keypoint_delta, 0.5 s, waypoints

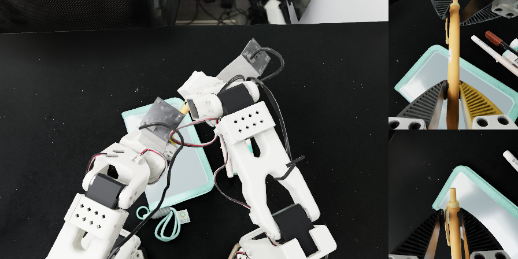R 16 394 244, -24 82 52, 72 51 -47, 13. L -24 407 183, 33 65 69, 83 15 -54, 8. Camera 539, 2 90 44, 100 -2 0

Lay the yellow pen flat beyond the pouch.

R504486492482488507512509489 L500501500493499504507502495
